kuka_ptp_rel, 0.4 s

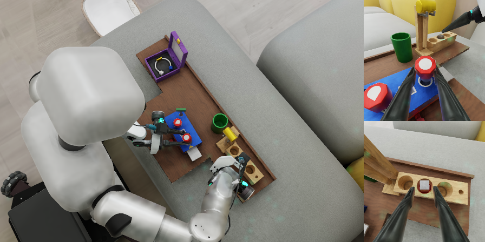R joints -79 -59 108 2 95 -19 -1, 355 -210 124, 74 21 -64, 28 -96 1, 28. L joints -22 11 -62 4 -23 29 -3, 253 -57 119, 82 -55 -15, -55 -84 5, 26. Camera 101 -280 1145, 16 26 -95, 85 -53 0

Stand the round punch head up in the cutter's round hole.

L: PTP_REL {A1 0.52, A2 -0.23, A3 0.91, A4 -1.86, A5 2.96, A6 0.79, A7 7.69}
L: GRIP(22.4)
